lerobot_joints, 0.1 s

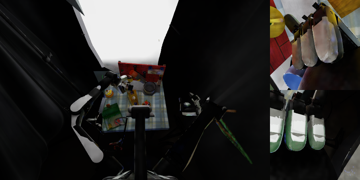R joints -104 -36 69 -35 73 -163, 410 -337 145, 93 -5 -37, 22 -72 66, 60, tips 47 121 71, 59 41 84, 27 85 -5, 45 78 -12, 57 81 -32. L joints 7 -83 93 -3 73 -88, 564 63 121, 87 -41 -29, -23 19 -96, 40, tips 36 -106 74, 40 -43 81, 18 -76 6, 34 -76 -8, 48 -75 -21. Camera -30 3 1076, 47 2 -88, 1 -100 -1
{"right_j1.pos": -104.1, "right_j2.pos": -35.7, "right_j3.pos": 69.3, "right_j4.pos": -35.0, "right_j5.pos": 73.3, "right_j6.pos": -162.5, "right_grip.pos": 63, "right_thumb_x.pos": 47.4, "right_thumb_y.pos": 120.9, "right_thumb_z.pos": 70.8, "right_index_x.pos": 58.8, "right_index_y.pos": 40.7, "right_index_z.pos": 84.2, "right_middle_x.pos": 27.1, "right_middle_y.pos": 84.9, "right_middle_z.pos": -4.5, "right_ring_x.pos": 45.1, "right_ring_y.pos": 78.2, "right_ring_z.pos": -12.1, "right_little_x.pos": 56.7, "right_little_y.pos": 80.5, "right_little_z.pos": -31.7, "left_j1.pos": 6.7, "left_j2.pos": -83.4, "left_j3.pos": 93.5, "left_j4.pos": -3.1, "left_j5.pos": 72.8, "left_j6.pos": -87.9, "left_grip.pos": 42, "left_thumb_x.pos": 36.4, "left_thumb_y.pos": -106.1, "left_thumb_z.pos": 73.8, "left_index_x.pos": 40.0, "left_index_y.pos": -42.5, "left_index_z.pos": 81.3, "left_middle_x.pos": 18.4, "left_middle_y.pos": -76.1, "left_middle_z.pos": 5.5, "left_ring_x.pos": 33.6, "left_ring_y.pos": -75.6, "left_ring_z.pos": -7.9, "left_little_x.pos": 48.4, "left_little_y.pos": -75.3, "left_little_z.pos": -21.1}

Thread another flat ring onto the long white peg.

{"right_j1.pos": -104.1, "right_j2.pos": -35.7, "right_j3.pos": 69.3, "right_j4.pos": -35.0, "right_j5.pos": 73.3, "right_j6.pos": -162.5, "right_grip.pos": 66, "right_thumb_x.pos": 47.4, "right_thumb_y.pos": 120.5, "right_thumb_z.pos": 70.8, "right_index_x.pos": 58.8, "right_index_y.pos": 41.0, "right_index_z.pos": 84.1, "right_middle_x.pos": 27.1, "right_middle_y.pos": 84.9, "right_middle_z.pos": -4.5, "right_ring_x.pos": 45.1, "right_ring_y.pos": 78.2, "right_ring_z.pos": -12.1, "right_little_x.pos": 56.7, "right_little_y.pos": 80.5, "right_little_z.pos": -31.7, "left_j1.pos": 6.8, "left_j2.pos": -83.5, "left_j3.pos": 93.6, "left_j4.pos": -3.2, "left_j5.pos": 72.8, "left_j6.pos": -87.7, "left_grip.pos": 55, "left_thumb_x.pos": 36.4, "left_thumb_y.pos": -106.3, "left_thumb_z.pos": 73.8, "left_index_x.pos": 40.0, "left_index_y.pos": -42.5, "left_index_z.pos": 81.3, "left_middle_x.pos": 18.4, "left_middle_y.pos": -76.0, "left_middle_z.pos": 5.5, "left_ring_x.pos": 33.6, "left_ring_y.pos": -75.6, "left_ring_z.pos": -7.8, "left_little_x.pos": 48.5, "left_little_y.pos": -75.3, "left_little_z.pos": -21.1}
